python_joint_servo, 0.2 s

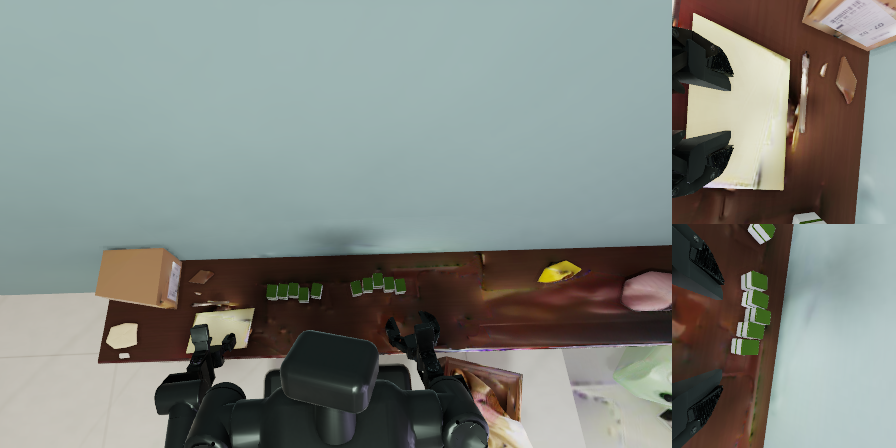R joints 57 -9 -4 -144 -5 27 4, 267 -230 137, 80 12 -59, 15 -99 1, 82. L joints 46 24 21 -124 35 46 4, 232 396 15, 53 5 -85, 10 -100 0, 51. Camera 72 -7 1395, 38 -1 -93, -5 -100 -1
right.servo_j([0.998, -0.157, -0.065, -2.511, -0.094, 0.476, 0.071])
right.gripper.move(0.082)
left.servo_j([0.795, 0.417, 0.360, -2.165, 0.618, 0.795, 0.076])
left.gripper.move(0.051)

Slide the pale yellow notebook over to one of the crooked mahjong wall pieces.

left.servo_j([0.790, 0.419, 0.359, -2.160, 0.620, 0.798, 0.074])
